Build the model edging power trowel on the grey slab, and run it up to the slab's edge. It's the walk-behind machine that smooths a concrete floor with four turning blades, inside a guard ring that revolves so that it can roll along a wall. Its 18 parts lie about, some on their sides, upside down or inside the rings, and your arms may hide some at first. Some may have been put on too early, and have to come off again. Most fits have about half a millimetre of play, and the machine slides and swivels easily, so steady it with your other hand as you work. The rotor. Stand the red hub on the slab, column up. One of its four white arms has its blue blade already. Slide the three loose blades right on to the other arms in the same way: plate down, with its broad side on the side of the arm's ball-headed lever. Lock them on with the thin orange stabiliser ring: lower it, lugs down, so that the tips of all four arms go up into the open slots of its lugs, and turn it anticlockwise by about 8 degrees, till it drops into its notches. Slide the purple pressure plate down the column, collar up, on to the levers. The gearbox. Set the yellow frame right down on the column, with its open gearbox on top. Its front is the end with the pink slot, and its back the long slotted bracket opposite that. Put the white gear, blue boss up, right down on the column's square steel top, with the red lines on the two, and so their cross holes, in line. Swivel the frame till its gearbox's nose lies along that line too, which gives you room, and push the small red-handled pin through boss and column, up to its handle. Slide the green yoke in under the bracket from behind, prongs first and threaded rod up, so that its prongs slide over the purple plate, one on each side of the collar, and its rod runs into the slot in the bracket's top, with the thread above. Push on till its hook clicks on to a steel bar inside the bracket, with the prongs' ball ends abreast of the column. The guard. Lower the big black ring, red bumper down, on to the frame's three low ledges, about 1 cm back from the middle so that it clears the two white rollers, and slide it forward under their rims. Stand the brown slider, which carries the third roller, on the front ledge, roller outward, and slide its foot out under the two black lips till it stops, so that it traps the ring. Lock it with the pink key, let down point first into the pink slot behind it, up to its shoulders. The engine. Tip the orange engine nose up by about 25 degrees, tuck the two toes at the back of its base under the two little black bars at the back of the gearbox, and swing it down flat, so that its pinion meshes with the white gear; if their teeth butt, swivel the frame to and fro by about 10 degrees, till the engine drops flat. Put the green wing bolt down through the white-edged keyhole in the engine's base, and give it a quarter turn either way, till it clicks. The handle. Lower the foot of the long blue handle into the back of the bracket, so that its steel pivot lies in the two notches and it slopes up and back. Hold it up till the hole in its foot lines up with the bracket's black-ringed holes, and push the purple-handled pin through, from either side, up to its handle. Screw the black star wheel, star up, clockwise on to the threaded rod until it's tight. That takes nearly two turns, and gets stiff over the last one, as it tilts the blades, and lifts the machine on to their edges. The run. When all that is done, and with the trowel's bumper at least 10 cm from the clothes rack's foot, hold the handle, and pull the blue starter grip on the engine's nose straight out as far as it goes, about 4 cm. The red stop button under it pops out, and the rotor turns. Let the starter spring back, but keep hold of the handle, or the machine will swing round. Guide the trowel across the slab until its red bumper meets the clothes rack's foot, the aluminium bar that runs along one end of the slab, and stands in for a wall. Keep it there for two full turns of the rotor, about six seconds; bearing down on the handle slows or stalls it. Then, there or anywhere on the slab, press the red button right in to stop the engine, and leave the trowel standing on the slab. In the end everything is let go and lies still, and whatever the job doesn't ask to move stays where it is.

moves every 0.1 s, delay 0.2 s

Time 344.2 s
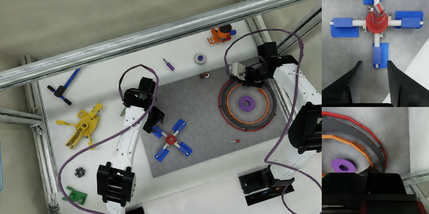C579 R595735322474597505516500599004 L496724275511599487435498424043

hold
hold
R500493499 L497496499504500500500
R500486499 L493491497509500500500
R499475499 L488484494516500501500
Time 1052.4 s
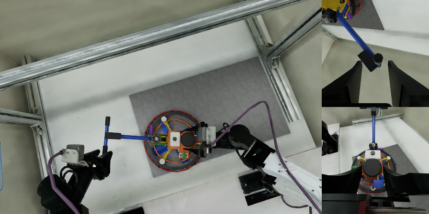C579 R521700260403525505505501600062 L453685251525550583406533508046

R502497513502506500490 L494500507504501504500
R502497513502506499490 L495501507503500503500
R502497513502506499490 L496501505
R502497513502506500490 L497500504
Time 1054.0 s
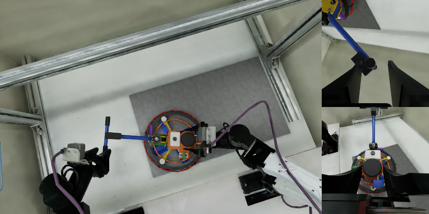C579 R521700260403526505505501600062 L451688252522549584405529507046

R500496499500500500509 L503501507
R498487499502499504500 L502497507
R499479500504498507500 L501495505
R502474500505498509500 L502496504
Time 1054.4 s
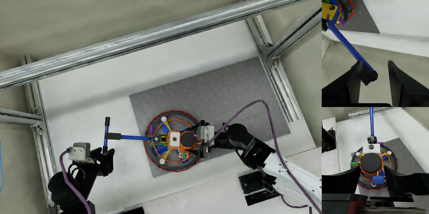C579 R524705260406533507508504600071 L453692253520550584404529506046

R508469500505498509500 L503497503
R511464498505497509500 L504498502
R514461497505495508500 L503498501
R516462495504494506500 L502499501
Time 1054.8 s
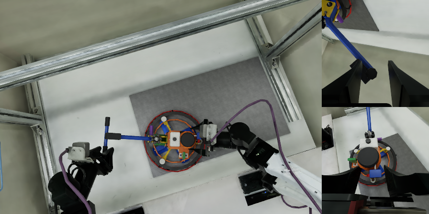C579 R528706261407536510512505599071 L452691254519549585404529505046

R515463494504493504500
R511462494504492503500
R504459495505492505500
R501461496505492504475 L500500500499500500460
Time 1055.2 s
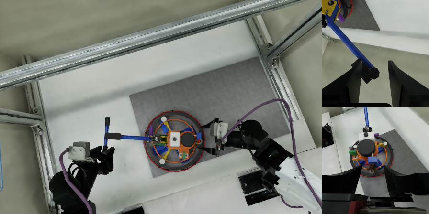C579 R536703262409540511515505599071 L453691254520548585405529505046

R499463496505492503475 L500500500499500500460
R497463498505492503482 L500500500499500500466
R494463499506493506500 L500500500500500500486
R492466500505493504500 L500500500500500500486
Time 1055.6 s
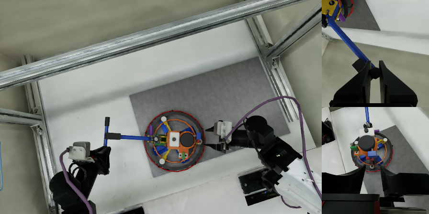C579 R540701262411546509513506599047 L453691254520548585405529505015

R492467501505493501500 L500500500500500500486
R490465503505494503500
R489467505506494503500
R491472504505495502500
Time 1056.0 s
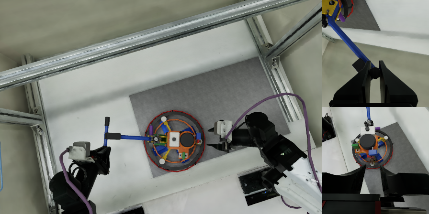C579 R542698262414551507511506599046 L453691254520548585405529505016

R490473505505496503500
R488472505506497506500
R487473504506497508500
R486473504506497509500
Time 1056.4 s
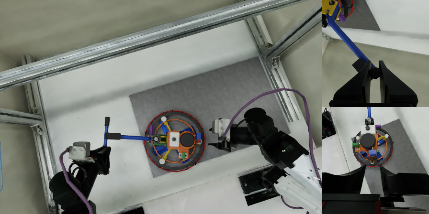C579 R543697262417556504509506599046 L453691254520548585405529505016

R485471505507497510500
R484471505507497510500
R485472505507497510500
R487476505506497509500
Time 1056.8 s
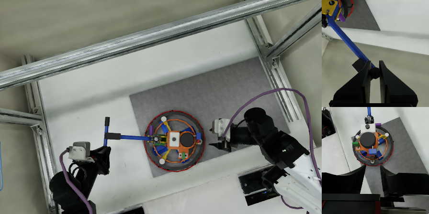C579 R543697262418557504510506599046 L453691254520548585405529505016

R490483502504497507500
R493489500502498505500
R496494499501499503500
R498497499
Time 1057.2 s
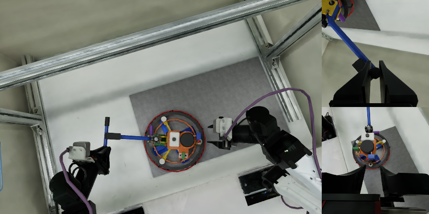C579 R541692264415552506508502600046 L453691254520548585405529505016

hold
hold
R501502500
R501502500
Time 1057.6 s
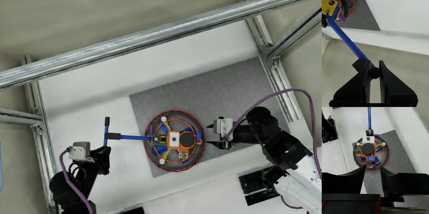C579 R539690264413549505507501600046 L453691254520548585405529505016

R501502500
R501502500
R501502500
R501502500
R501502500
R501502500
R501502500
R501502500
R501502500
R495506498
R490509497500499498500
R490509497
R489512501
R490513504
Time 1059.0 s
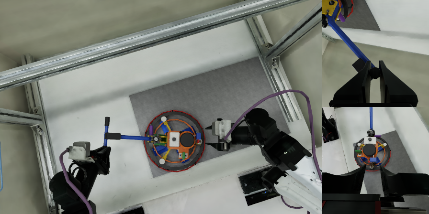C579 R538690262413550504505501600046 L453691254520548585405529505016

R490513504
R491515503500502499500
R493515503
R493515504
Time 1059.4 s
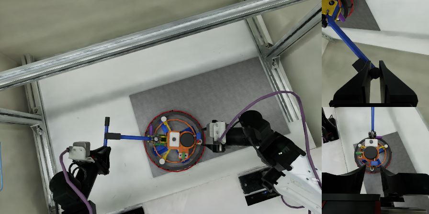C579 R535691261413550503504500600046 L453691254520548585405529505016

R493515504
R493515504
R495514503
R498512503
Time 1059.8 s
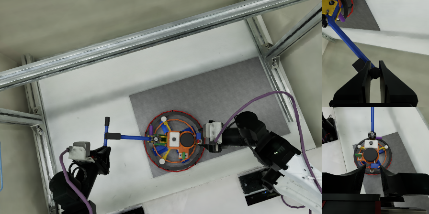C579 R533693261414550503504500600046 L453691254520548585405529505016

R499511503
R500511503
R501511503
R501511502
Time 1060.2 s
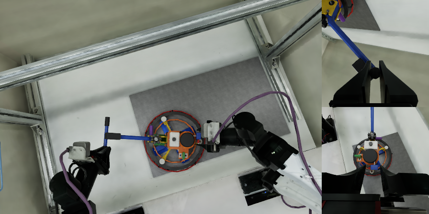C579 R531693261414550504504500600046 L453691254520548585405529505016

R501510502499501498460
R500506502500500499460
R500502502501500500466
R500501500500499500477
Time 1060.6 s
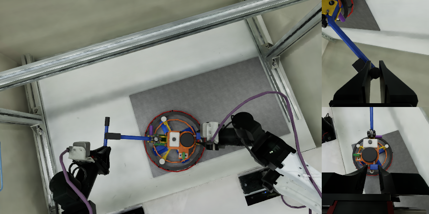C579 R532696262414551504505501600029 L453691254520548585405529505016

R500501500500499500477
R500501500500499500477
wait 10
R501500499
R502500500
R505500500
R509500500
R516500499500500499490
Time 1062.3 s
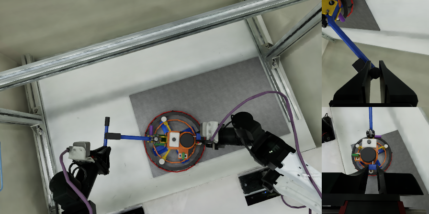C579 R532696262414551505506501600024 L453691254520548585405529505016

R523500498
R521499498
R524499497
R523499498
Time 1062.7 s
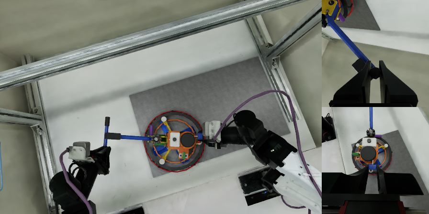C579 R534696262414550503505501600024 L453691254520548585405529506016

R523499497
R522499497
R519499497
R518499497
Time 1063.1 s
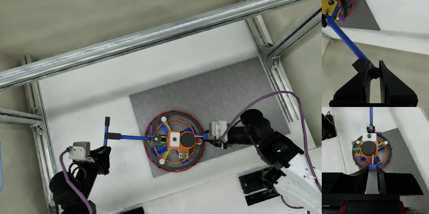C579 R538696262414550503505501600024 L453691254520548585405529506016

R518499498
R518499498
R517499498 L498500499
R515499497
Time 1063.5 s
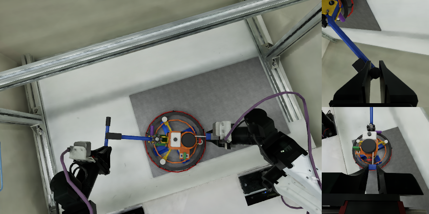C579 R541696262414550503504501600024 L454691254521548585405530506016

R512499497
R510499498
R509500498 L497499501
R508500499 L497498501
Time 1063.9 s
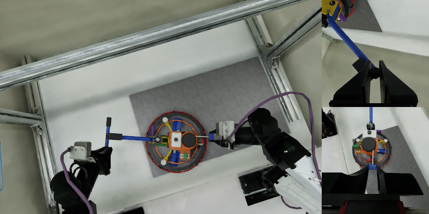C579 R543696262414550503505502600024 L454691254522549585405531506016

R508500499 L497498502
R507500499 L497498501
R506500500 L497498502
R505500501 L496498502
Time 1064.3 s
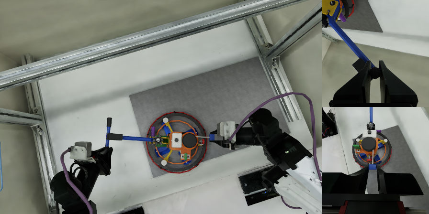C579 R544696261414550503505502600024 L455691253522549584405531507016

R504500502 L495497503
R503500502 L495497503501498502490
R503500502 L495497503501498502490
R502500502 L494497503501498502490
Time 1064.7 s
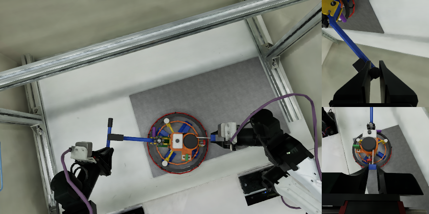C579 R544696261414551503504502600024 L455692253524549584406532508016

R502500502 L494497503502498502490
R502500502 L494497504502498502490
R502500502 L494497503502498502490
R502500502 L494497503502498502490
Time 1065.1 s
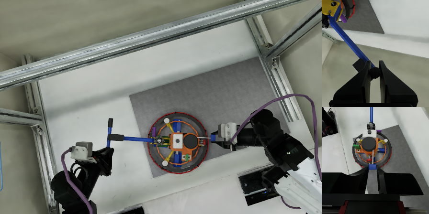C579 R545696261414551503504501600024 L456692253524549584406532508016

R502501502 L494497503502498502490
R502501502 L494497503502498503490
R502500502 L494497503502498503490
R502500502 L494497503502498503490
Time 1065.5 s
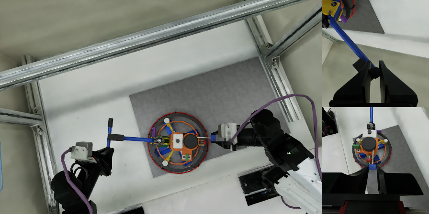C579 R545696261414551503504501600024 L456692253524549584406533508016

R502500502 L494497503502498503490
R502500502 L494497504502498502490
R501500503 L493497504502498502490
R501500503 L493497504502498503490
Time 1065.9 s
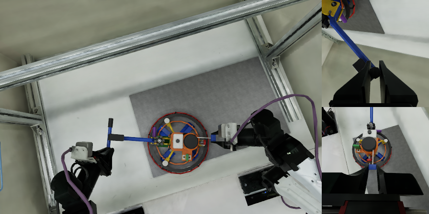C579 R545696261414551503504501600024 L456692253524549584406533508016

R501500503 L493497504502498503490
R501500503 L493497503502497503490
R501500503 L493497503502497503490
R501500503 L493497503502497503490
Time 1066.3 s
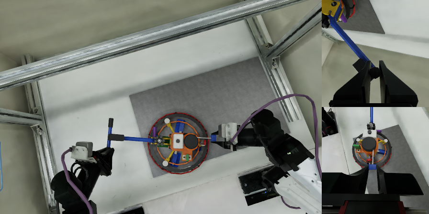C579 R545696261414551503504502600024 L456692253524549584406533508016

R501500503 L493497504502497503490
R500500503 L493497503502497503490
R500500503 L493497503502497503490
R500500503 L493497503502498503490
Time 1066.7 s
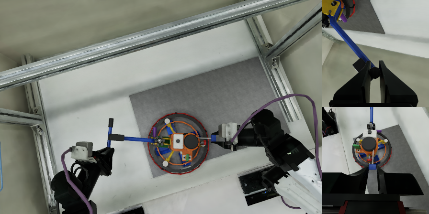C579 R545696260414551503504502600024 L456692253524549584406533508016

R500500503 L493497503502498503490
R500500503 L493497503501497503490
R500500503 L493497503501497503490
R500500503 L492497503501497503490
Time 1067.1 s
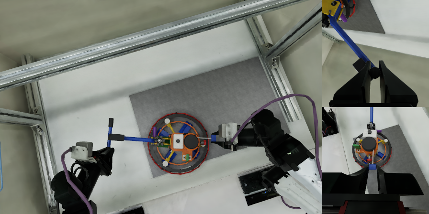C579 R545696260414551503504502600024 L456692253525549584406533508016

R500500503 L492497503501497503490
R500500503 L492497503502497503490
R500500503 L492497503502497503490
R500500502 L493497503501497503490
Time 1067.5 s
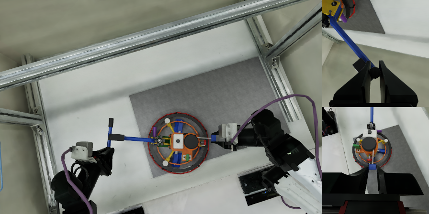C579 R545696261414551503504501600024 L456692253525549584406533508016

R500500502 L492497503501497503490
R500500502 L492497503502497503490
R500500502 L493497503502498503490
R500500502 L493497503502498503490
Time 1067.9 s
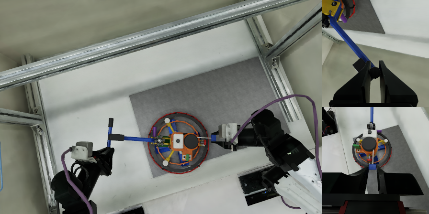C579 R545696261414551503504501600024 L456692253524549584406533508016

R500500502 L493497503502497503490
R500500502 L493497503502497503490
R500500502 L493497503502497503490
R500500502 L492497503502497503490
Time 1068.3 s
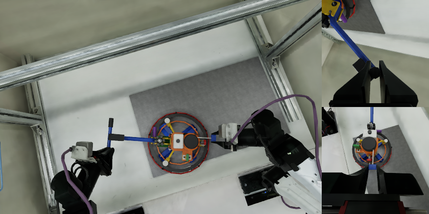C579 R545696261414551503504501600024 L456692253525549584406533508016

R500500502 L492497503502498503490
R500500503 L492497503502497503490
R500500503 L492497503502497503490
R500500503 L492497503502497503490
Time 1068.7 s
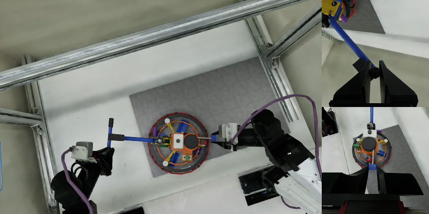C579 R545696261414551503504501600024 L456692253525549584406533508016

R500500503 L492497503502497503490
R500500503 L492497503501497503490
R500500503 L492497503501497503490
R500500503 L492497503501497503490
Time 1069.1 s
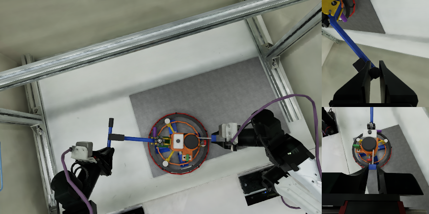C579 R545696260414551503504502600024 L456692253525549584406533508016

R500500503 L492497503501497503490
R500500503 L492497503501497503490
R500500503 L492497503501497503490
R500500503 L492497503501497503490
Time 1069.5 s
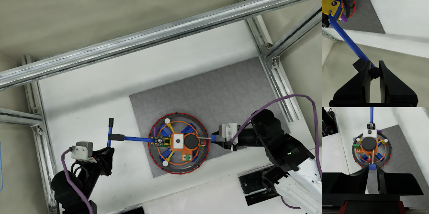C579 R545696261414551503504501600024 L456692253525549584406533508016

R500500502 L492497503502497503490
R500500502 L492497503502497503490
R500500502 L492497503502497503490
L492497503501497503490
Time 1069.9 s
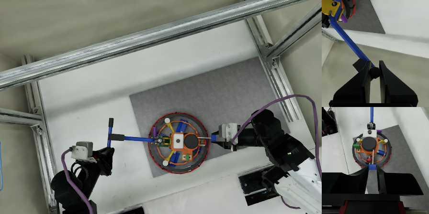C579 R545696261414551503504501600024 L456692253525549584406533508016

L492497503501497503490
L492497503501497503490
L492497503502497503490
L492497503502497503490
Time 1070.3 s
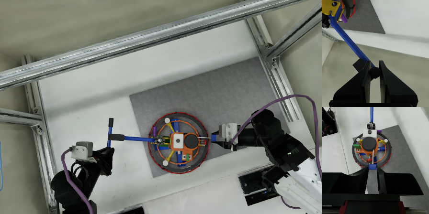C579 R545696261414551503504501600024 L456692253525549584406533508016

L492497503502497503490
L492497503502497503490
L492497503501497503490
L492497503502497503490
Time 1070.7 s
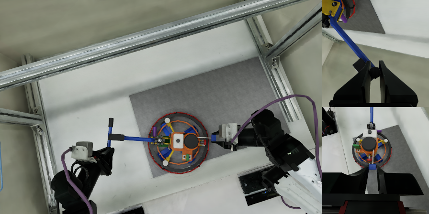C579 R545696261414551503504501600024 L456692253525549584406533508016

R500500502 L492497503502497503490
R500500502 L492497503502497503490
R500500502 L492497503502497503490
R500500502501501500522 L492497503502497503490
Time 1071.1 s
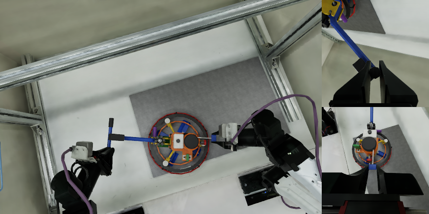C579 R545696261414551503504501600024 L456692253525549584406533508016

R500500502501501500522 L493497503501497503490
R500500502501501500521 L493497502501498503490
R498498499 L497498501
R497498497 L502498500
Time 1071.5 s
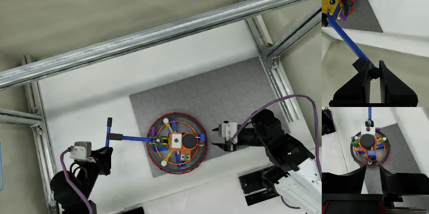C579 R546696262415552505506500600044 L454691254521549585405531506016

R497497497 L505499499
R497498497 L506499499
R499495497 L507500498499502497490
R501493498 L507501498499502497490
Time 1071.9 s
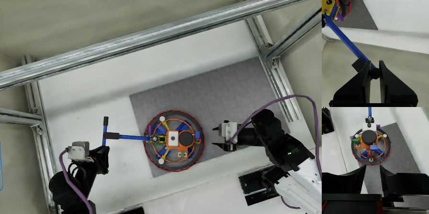C579 R546696262415553506507499600045 L452691254517548586404527504016

R509487501498502501500 L507501498499502497490
R517482505498505500500 L506501498499502497490
R526476512498512499500 L506502498499502497490
R531471517499515499500 L506502498499502497490
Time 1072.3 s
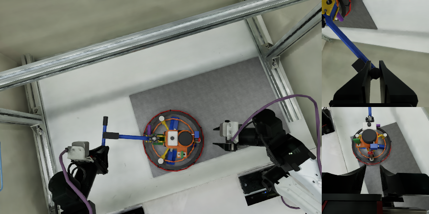C579 R548696262415553507509501600045 L451691255517548586404527504016

R524478512499512499500 L506502498499502497490
R526482514498515498500 L505501499499502498490
R529486516496517497500 L505501499
R524487514497515497500 L504501499
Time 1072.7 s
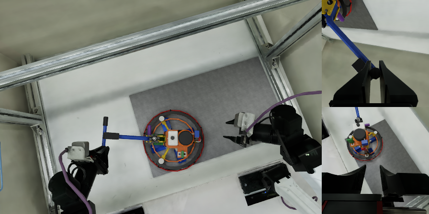C579 R556689268417553519524501597045 L452691254518549585404528504016

R529485517498519497500 L506500502
R531486514497520497500 L509500504
R539486516496525497500 L517500508
R545485518496528497500 L522500512
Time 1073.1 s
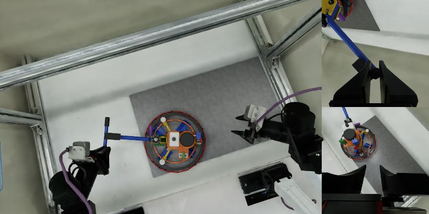C579 R564687272423556531539503592045 L453691254520549585405529506016

R545488514496528498500 L527501516
R545491511495527498500 L528501519500496500490
R544494507495527498500 L527501521501495500490
R544495505496527498500 L524500523501494501490
